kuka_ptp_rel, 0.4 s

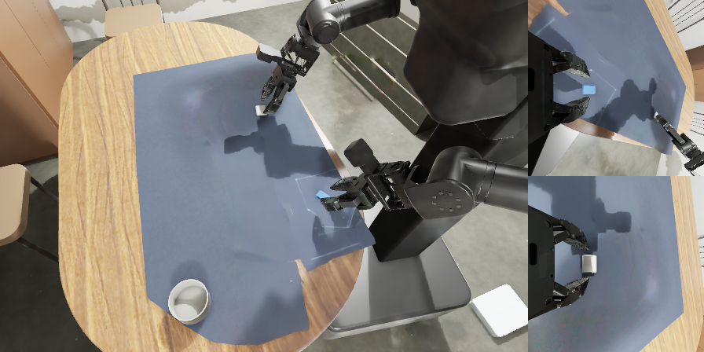R joints 35 -22 -14 -109 -25 44 3, 249 -405 20, 49 -3 -87, -6 -100 0, 67. L joints 39 20 -34 -119 -20 34 -10, 135 -2 38, 40 -47 -79, -77 -64 0, 49. Camera 390 397 749, -10 -57 -82, -99 17 1

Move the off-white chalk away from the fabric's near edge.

R: PTP_REL {A1 0.28, A2 -0.94, A3 0.47, A4 0.18, A5 -1.38, A6 -0.55, A7 -0.94}
R: GRIP(66.6)
L: PTP_REL {A1 -0.91, A2 -0.86, A3 -0.53, A4 2.70, A5 0.03, A6 -1.36, A7 0.71}
L: GRIP(48.5)
